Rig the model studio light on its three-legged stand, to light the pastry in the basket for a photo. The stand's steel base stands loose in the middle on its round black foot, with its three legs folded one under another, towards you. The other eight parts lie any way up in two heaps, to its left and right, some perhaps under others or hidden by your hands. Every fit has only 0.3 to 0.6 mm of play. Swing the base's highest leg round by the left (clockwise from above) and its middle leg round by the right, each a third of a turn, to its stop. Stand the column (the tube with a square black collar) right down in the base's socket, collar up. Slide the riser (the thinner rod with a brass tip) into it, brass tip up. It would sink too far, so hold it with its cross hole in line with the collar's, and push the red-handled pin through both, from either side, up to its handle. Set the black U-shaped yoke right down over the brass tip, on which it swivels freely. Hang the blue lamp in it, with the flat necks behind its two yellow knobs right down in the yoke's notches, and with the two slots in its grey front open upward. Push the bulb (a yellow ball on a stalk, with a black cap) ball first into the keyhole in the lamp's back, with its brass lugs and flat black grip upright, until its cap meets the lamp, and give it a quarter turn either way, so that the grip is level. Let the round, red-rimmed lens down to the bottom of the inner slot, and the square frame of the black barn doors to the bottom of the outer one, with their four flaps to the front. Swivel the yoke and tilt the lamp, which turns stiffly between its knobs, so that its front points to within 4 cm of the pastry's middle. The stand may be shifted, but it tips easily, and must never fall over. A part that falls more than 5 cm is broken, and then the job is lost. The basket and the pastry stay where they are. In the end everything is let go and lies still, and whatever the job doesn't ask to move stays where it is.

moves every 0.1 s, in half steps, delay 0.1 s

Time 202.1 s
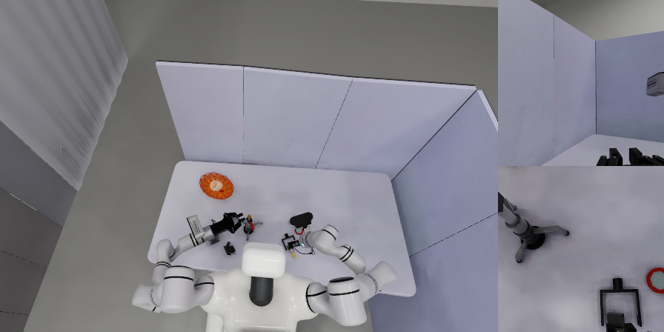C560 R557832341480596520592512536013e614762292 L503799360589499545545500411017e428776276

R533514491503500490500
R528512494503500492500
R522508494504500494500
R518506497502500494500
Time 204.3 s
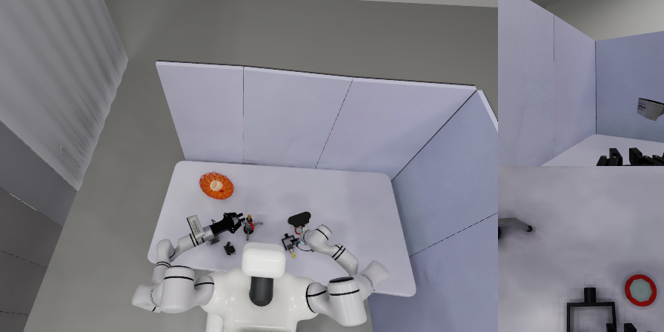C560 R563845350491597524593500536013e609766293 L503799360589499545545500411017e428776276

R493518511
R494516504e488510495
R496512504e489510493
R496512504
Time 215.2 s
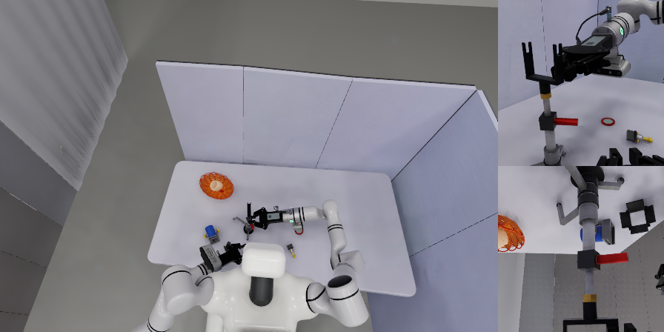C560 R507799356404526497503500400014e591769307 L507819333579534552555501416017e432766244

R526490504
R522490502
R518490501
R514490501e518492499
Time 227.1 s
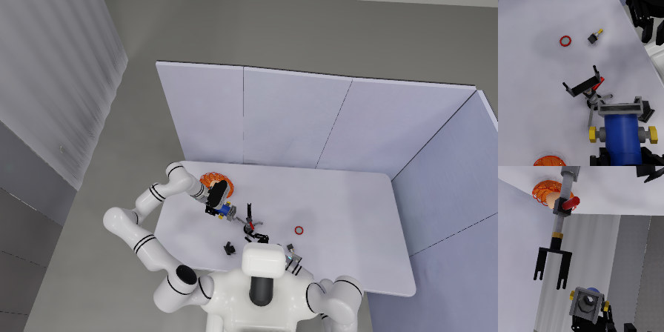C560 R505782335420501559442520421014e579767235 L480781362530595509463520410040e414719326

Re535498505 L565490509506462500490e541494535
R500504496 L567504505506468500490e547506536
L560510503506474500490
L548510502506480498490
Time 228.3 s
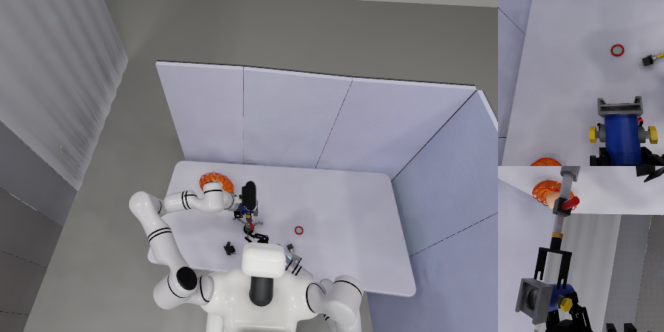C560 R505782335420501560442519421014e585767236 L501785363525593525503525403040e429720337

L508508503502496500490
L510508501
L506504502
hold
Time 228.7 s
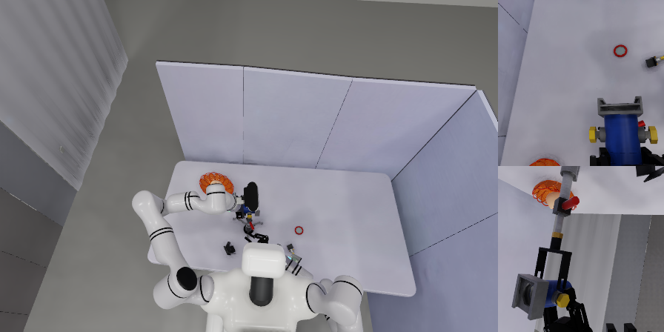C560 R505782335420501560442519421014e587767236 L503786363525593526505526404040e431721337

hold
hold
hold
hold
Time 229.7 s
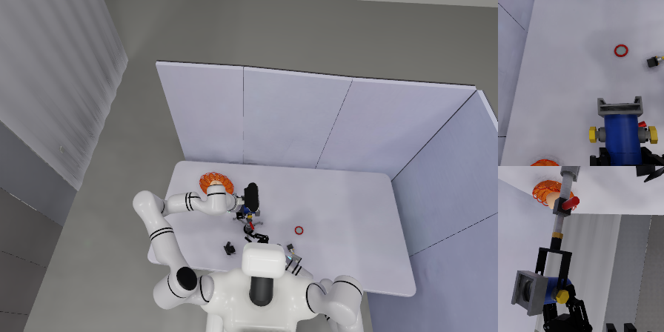C560 R505782335420501560442519421014e588767237 L503787363525593527505526404040e431722337

L500510500
L500512500
L500508500
hold
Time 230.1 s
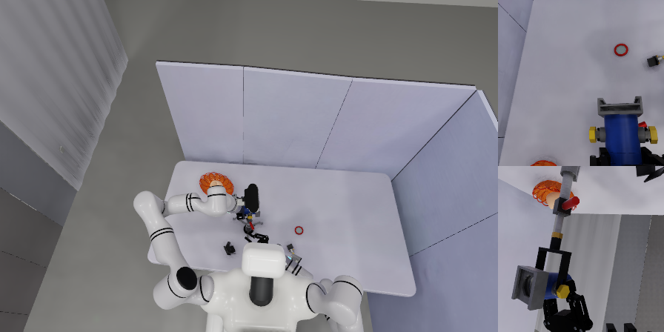C560 R505782335420501560442519421014e588767237 L503789363525593527505526404040e431723337

hold
hold
L498504500
L498508500
L500512498
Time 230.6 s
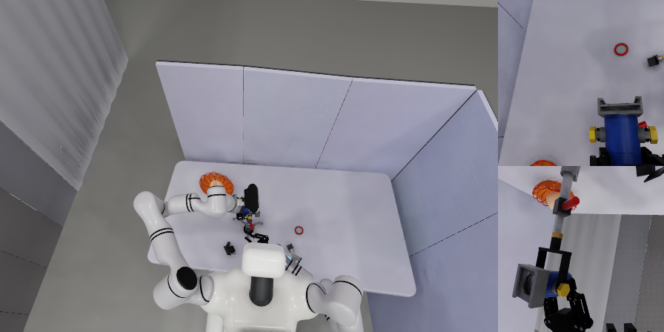C560 R505782335420501560442519421014e588767237 L503790363525593527505526404040e431723337

L500512498
L500510500
L500504500
hold
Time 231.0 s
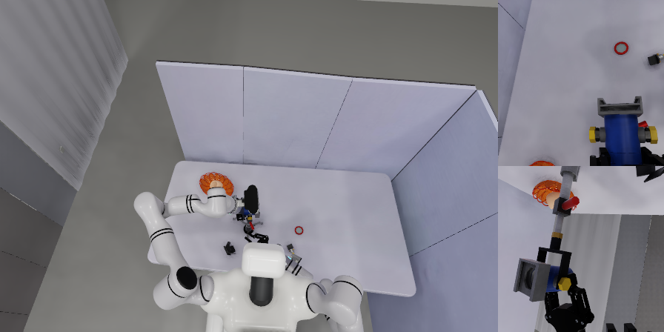C560 R505782335420501560442519421014e588767237 L503792363525593527505526404040e431725337

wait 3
L498502496500488500490
L498502494500476500490
L500502494500472502490
L499502492500472502490
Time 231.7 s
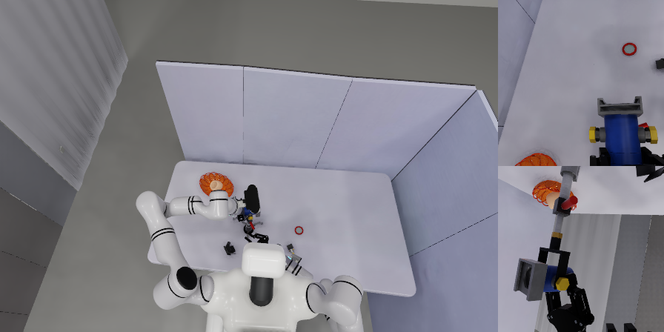C560 R505782335420501560442519421014e588767237 L503792363522593530518526405040e433725338

L501502492500472502490
L499502492500472502490
L501502492500472502490
L501502492500472502490
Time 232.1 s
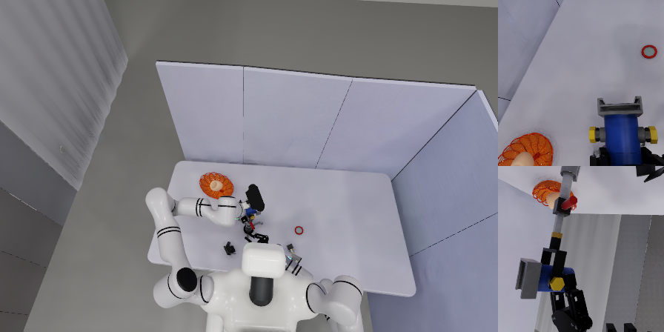C560 R505782335420501560442519421014e588767237 L503792362515593534538526411040e440724341

L501502492498472502490
L502502494498472502490
L501502492500472502490
L503502492500472502490e545510507
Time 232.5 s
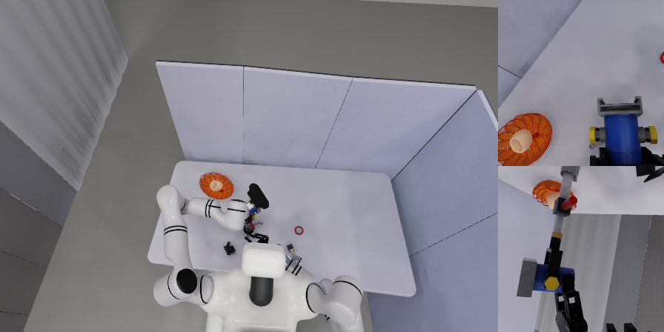C560 R505782335420501560442519421014e588767237 L504792361507593536557526422040e448724343

L504502494498472502490e544508505
L503502492498470502490
L503502492500470502490
L503502492500472502490
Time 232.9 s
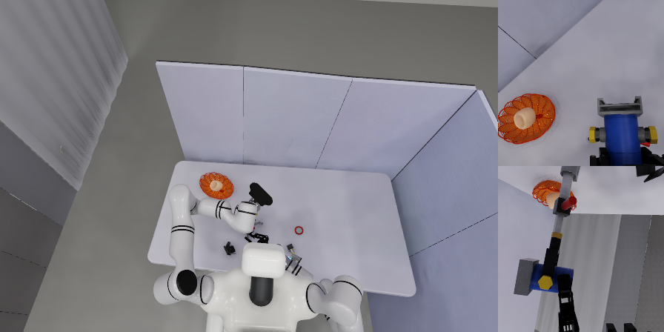C560 R505782335420501560442519421014e588767237 L505792360499593537573526437040e456725343

L504502494498472502490
L504502494498472502490e532482499
L503502492498472500490e532476499
L503502492498472500490
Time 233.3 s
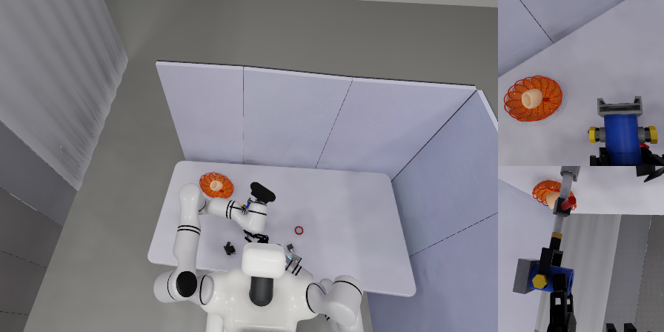C560 R505782335420501560442519421014e588767237 L505792359491593536585526454040e464723343

L506502494498470502490
L506502494498470502490
L504502494498484502490
L502502494e504488500
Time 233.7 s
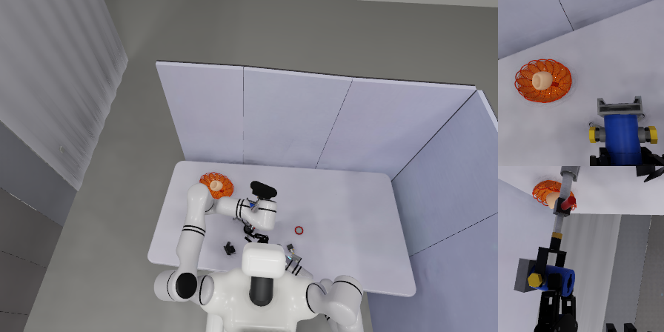C560 R505782335420501560442519421014e588767237 L506792359484593533593526473040e470721343

L500502496e498488500
L500502496
L500502496
L500502496
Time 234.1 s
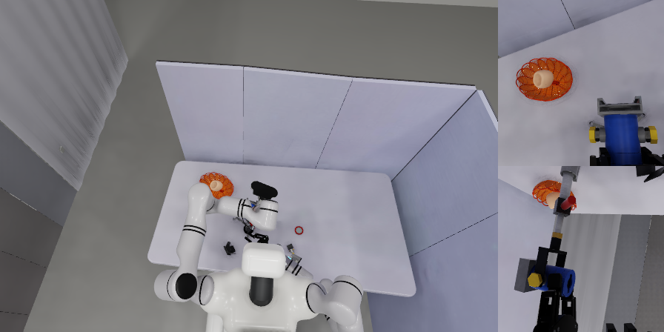C560 R505782335420501560442519421014e588767237 L506792358483593533593527473040e470720343

L500502496
L500502496
L500502496
L500502496
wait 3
L500502496500500500514
L500502496500500500511
L500500498500500500508
Le496480500
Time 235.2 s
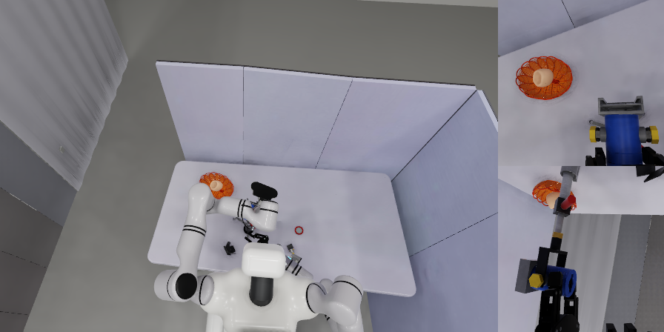C560 R505782335420501560442519421014e588767237 L506792358483593532592527473049e471720343

L507466491e504458498
L515432481
L511450487
L502484498
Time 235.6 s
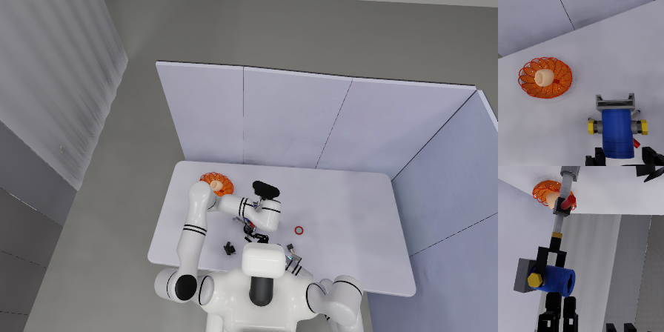C560 R505782335420501560442519421014e588767237 L508785355483593532593526473050e472714342

hold
hold
hold
R528492500 L510496495496512500490
R558484497 L521492492494522500490
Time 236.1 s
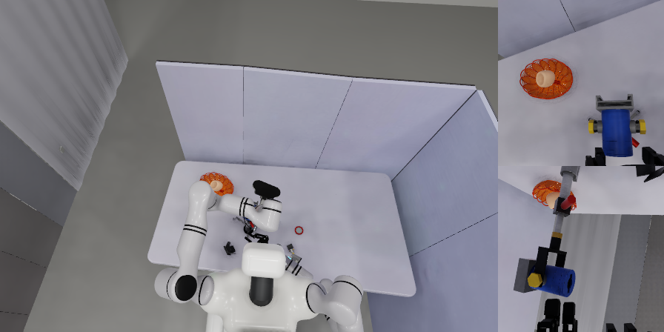C560 R506782335420501560442519421014e589766236 L508784355483593532592527471048e473713342

R566482497 L525488492496522500493
R562480495 L525488490496524500500e504474496
R566478495 L527488490494526500500e502472496
R564480495 L525488492496524500500
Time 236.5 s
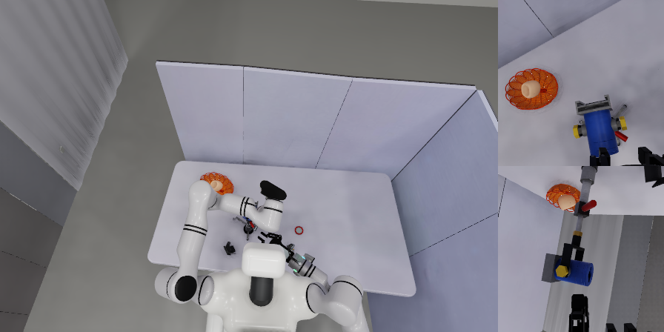C560 R519779335420501560441519421014e595762235 L513782353488594531585526454040e473710341

R564482495 L523490492496524500500
R566480495 L525490490496526498500
R564482495 L525490492496522498500
R562482495 L523492492496524500500
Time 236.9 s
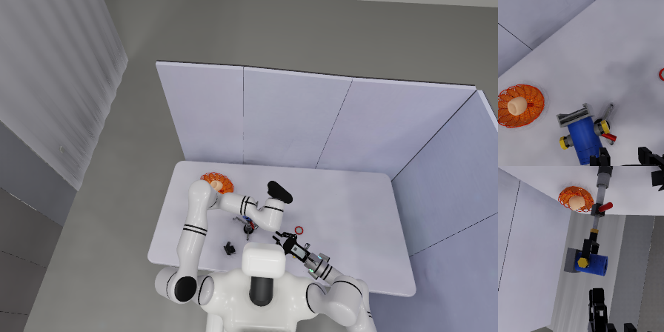C560 R532774334420501560441520421014e601757234 L517780351493595530575525439040e474708341

R566482495 L525492492496526500500
R564482495 L523494490496524500500
R564480495 L523494490496524498500
R566480497 L525496490498526498500
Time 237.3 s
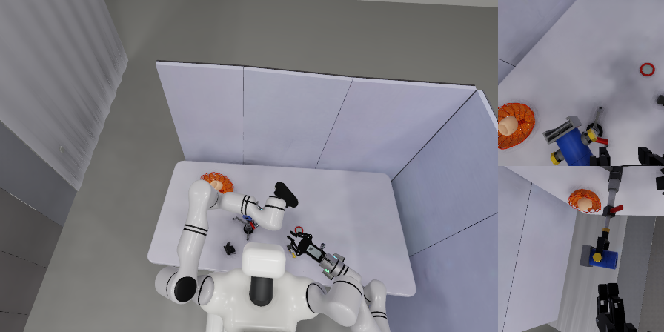C560 R545770333420501560441519421014e606752234 L522779350497596528563523426040e474707341

R564482497 L523496492498524498500
R536490497 L523498490498530500500
R510496497 L529498490498534500500
L529502488498536498500
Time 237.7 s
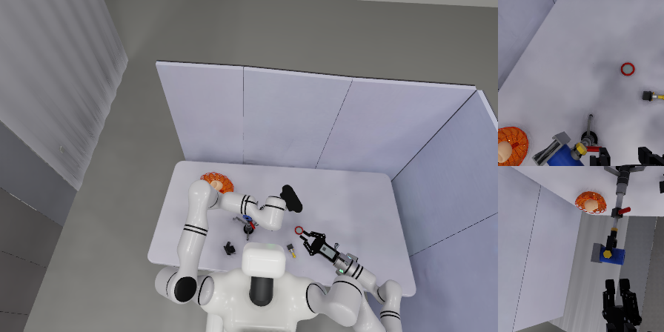C560 R555768333420501560442520421014e610749234 L526778348503596526545522414040e474707341

L529504490498538498500
L525510492500538498500
L525512492500536498500
L523516490500536498500
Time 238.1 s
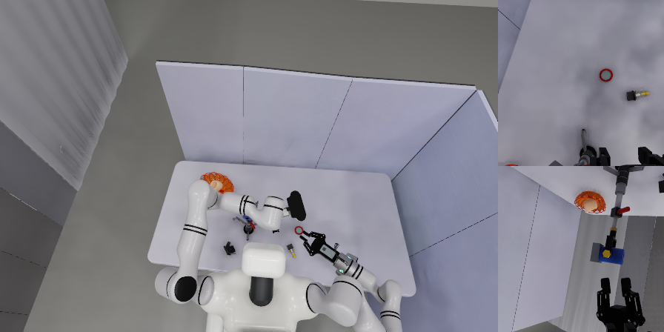C560 R555768332420501560442519421014e610749234 L532779346511597524520521404040e473709341

L523518492500536498500
L520522494502538498500
L518524495504536498500
L516530495504536496500
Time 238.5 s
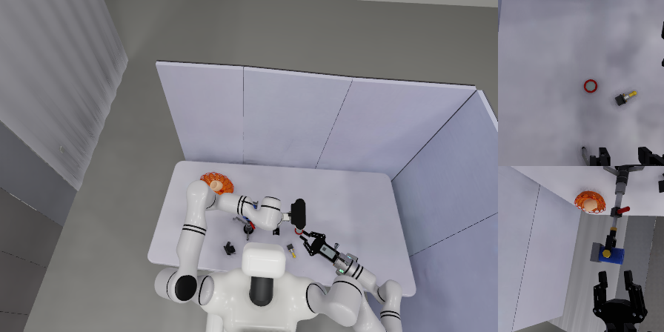C560 R555768332420501560442519421014e610749234 L536783345518596521493523403040e471713342

L516532495504536496500e482540505
L512536497504536498500
L514538495504536496500
L510542497504536496500
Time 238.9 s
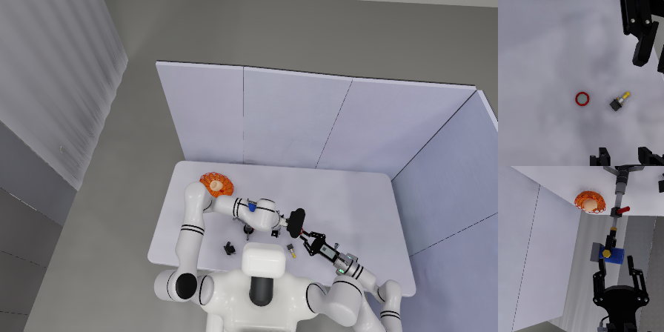C560 R555768332420501560442519421014e610749234 L539789344525595518467526409040e468719343

L508544497506536496500
L508546497508534495500
L508550497508536495500
L506552500508536495500
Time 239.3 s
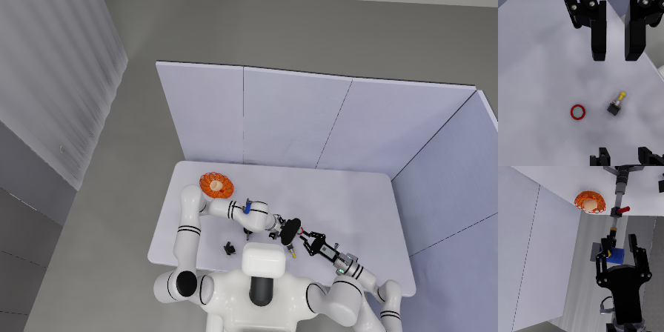C560 R555768332420501560442519421014e610749234 L541798344532593515444532423040e462726343

L506552500508534495500
L506554498508534493500
L504556500509534493500e469552486
L500554502510530495500e471548486
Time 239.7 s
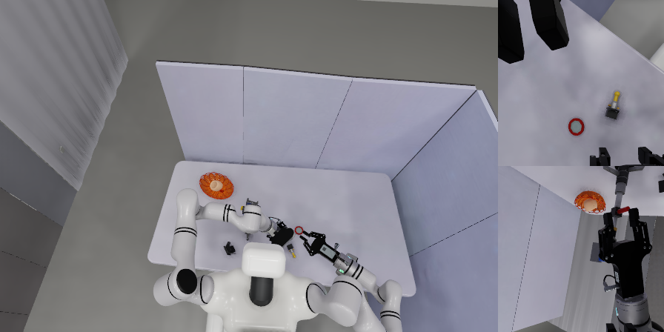C560 R555768332420501560442519421014e610749234 L542809344539591512427539444040e457734342

L502548500506524496500
L502538500506520496500
L502520500504510496500
L502516498502508498500
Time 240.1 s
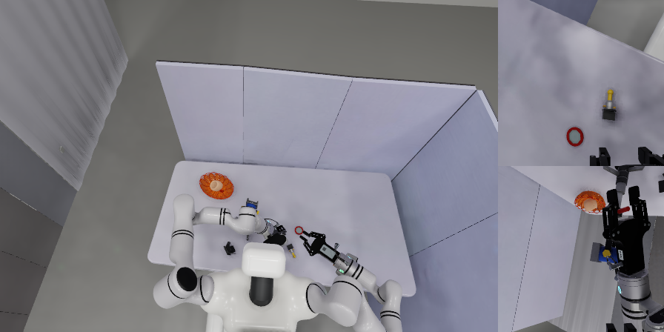C560 R555768332420501560442519421014e610749234 L542817345544589510420544459040e453741340

L502518500504512498500
L500520500504510498500
L500516500502508498500
L502512500502506498500
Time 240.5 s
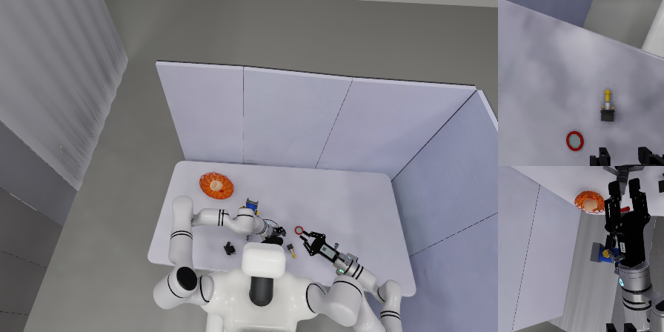C560 R555768332420501560442519421014e610749234 L542820345546588509418546466040e451742339

L500512498502504498500
L502512498502506498500
L502512498502508500500
L502510498
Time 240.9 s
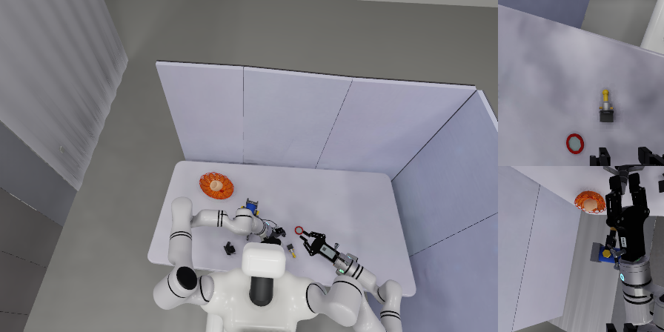C560 R555768332420501560442519421014e610749234 L542823345547588509417547471040e450744338

L500504496
hold
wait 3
L516526495
L531552492
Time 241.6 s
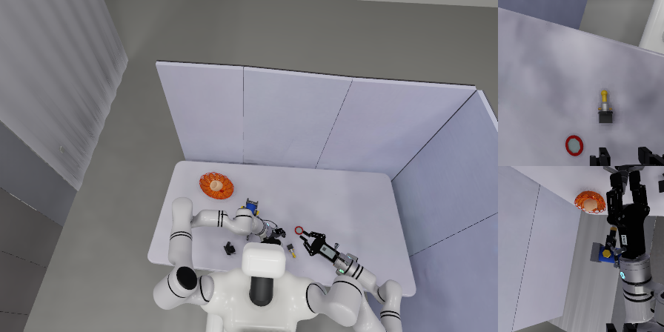C560 R555768332420501560442519421014e610749234 L543824345547588508416547472040e451745338

L541564487500502498500
L529536488
L525534488
L528540494
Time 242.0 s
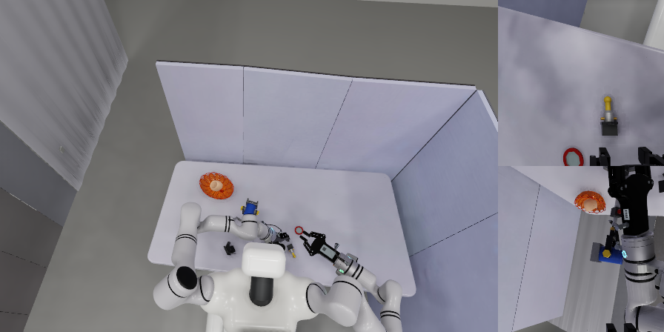C560 R555768332420501560442519421014e610749234 L548834343548588508417548472040e457750336

L527544490
L527534490
L517522493
L514518497
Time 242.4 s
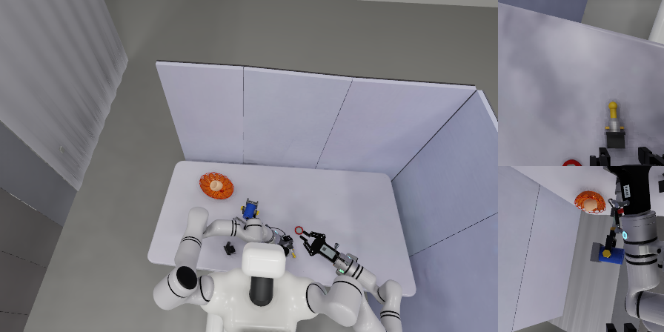C560 R555768332420501560442519421014e610749234 L553841342548588508417548472040e462754333

L512518501
L512516499
L512512497
L508510497
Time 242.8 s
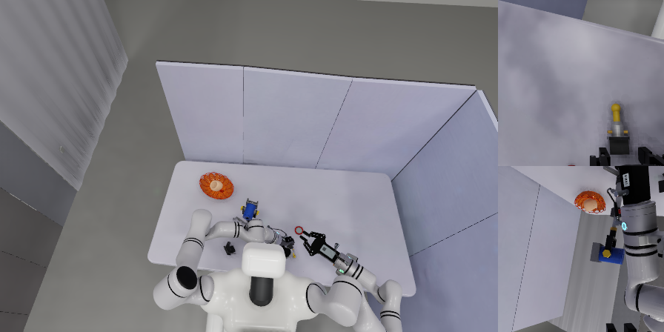C560 R555768332420501560442519421014e610749234 L555845343548588508417548472040e464756332

L508510497
L508510499e510490505
L508510499500502498500e511488507
L506504502
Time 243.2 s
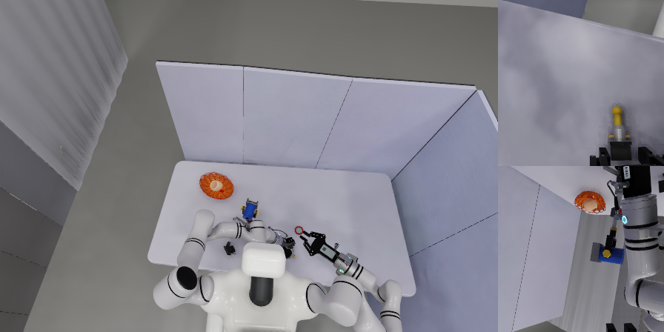C560 R555768332420501560442519421014e610749234 L556847342548587508417548472040e466756332

L500502502502500500471
L498502502502500502471
L500500500500500500481
L502500500500500500489
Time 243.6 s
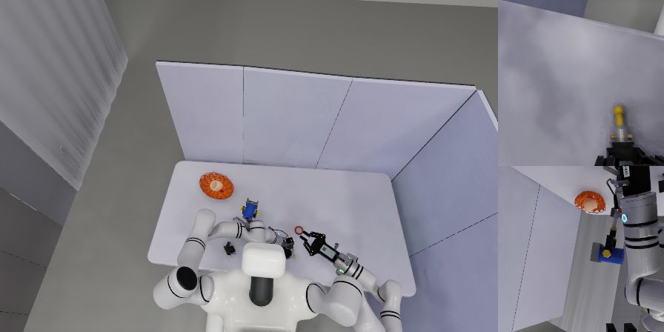C560 R555768332420501560442519421014e610749234 L557847343548587508417549473023e467755332

L502500500500500500489e504492506
L500500500500500500489e504490506
hold
hold
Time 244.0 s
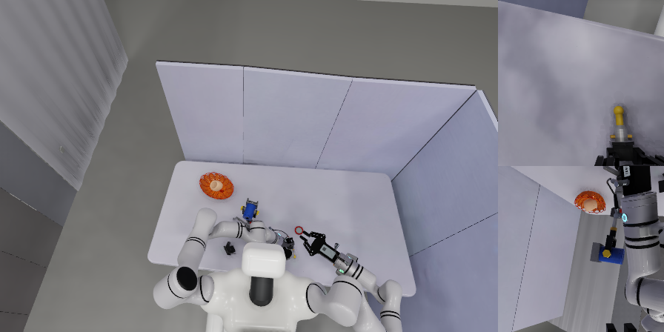C560 R555768332420501560442519421014e610749234 L557847342548587508417549473023e467754333

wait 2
L500478500
L500456500
L502442504
L498444504
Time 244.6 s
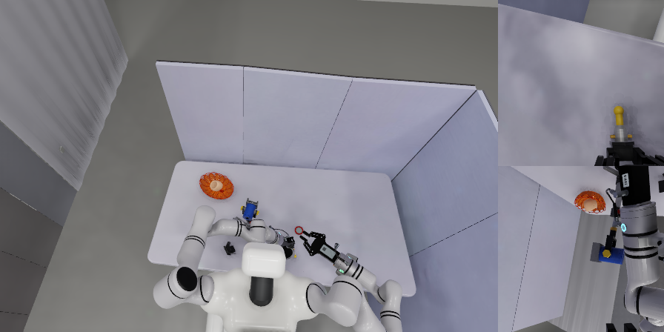C560 R555768332420501560442519421014e610749234 L557842342548587508417549473023e466751334

L498466504
L498488504
hold
hold
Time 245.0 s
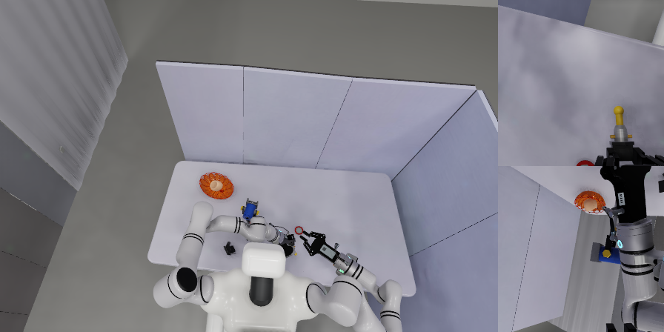C560 R555768332420501560442519421014e610749234 L556836343548587508417549473023e464748336

hold
L489490493491488493490
L477480490485474487490
L469478492483470483490
L469478494483472483490
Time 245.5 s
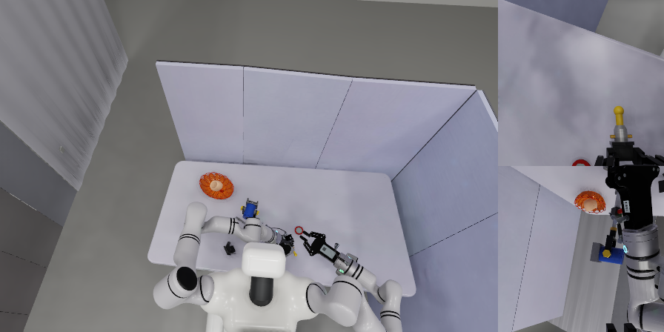C560 R555768332420501560442519421014e610749234 L554833340553585507424551460023e458750336

L469478492479470484490
L471476492479470484490
L471476492479472484490
L471478492477472484490
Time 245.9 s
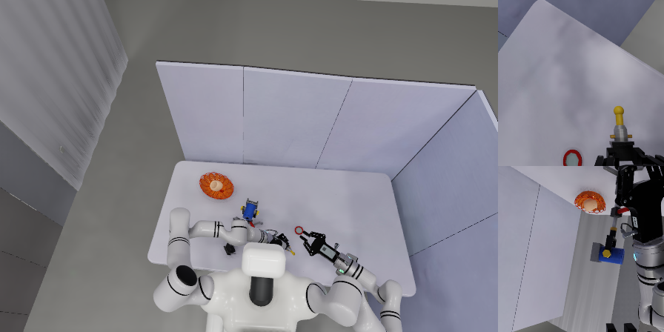C560 R555768332420501560442519421014e610749234 L549828338561579507440551438023e445754331

L471478492477472486490
L471478490475472486490
L471478492475474484490
L471478492475474484490e446518452
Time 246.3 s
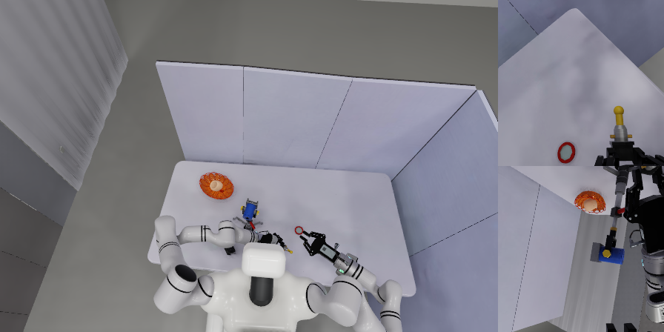C560 R555768332420501560442519421014e610749234 L543823336568573506459545421023e434758325

L471478492473474484490e450514452
L471480490471474484490
L471480494471476484490
L473478494471476484490
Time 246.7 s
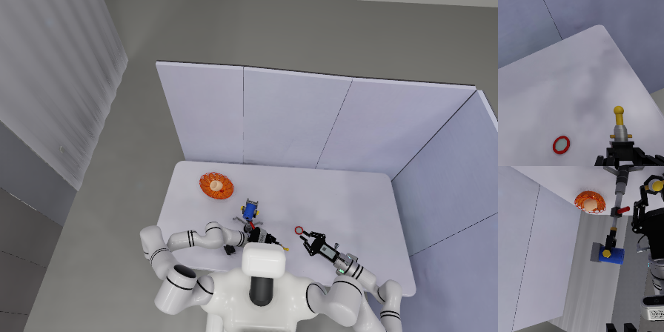C560 R555768332420501560442519421014e610749234 L538818334575566505478532408023e424759316

L472478496471476484490
L471478494471478484490
L472480496471478484490
L474480496469478484490
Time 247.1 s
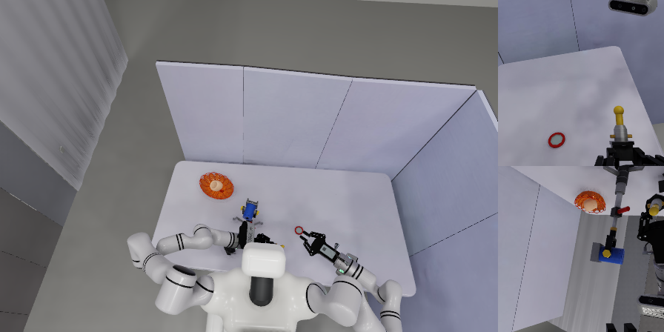C560 R555768332420501560442519421014e610749234 L533814332581558504496513401023e416757309

L472480498467478487490
L472480500467480487490
L472482498467482485490e484510449
L472484498465482485490e488514447
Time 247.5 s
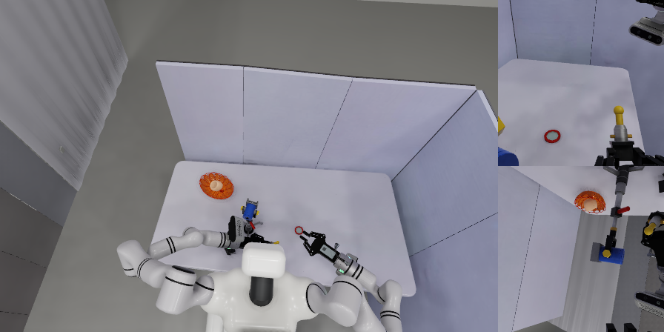C560 R555768332420501560442519421014e610749234 L528809332586550504509491401023e411756302

L474484496465482485490
L476482498465484485490
L474482498465484485490
L474482500465486485490
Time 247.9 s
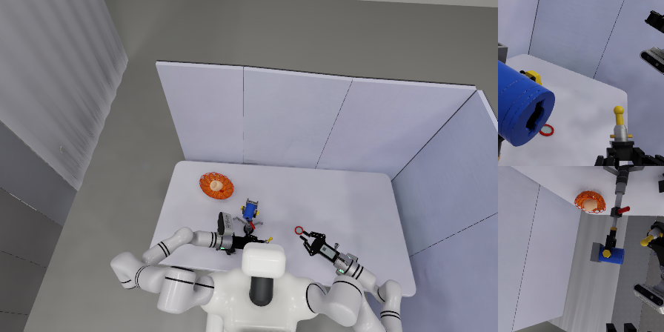C560 R555768332420501560442519421014e610749234 L522806332591541503518466408023e409758294

L474484500465488485490
L474482504465488487490
L476482502465488487490
L474482504465488485490
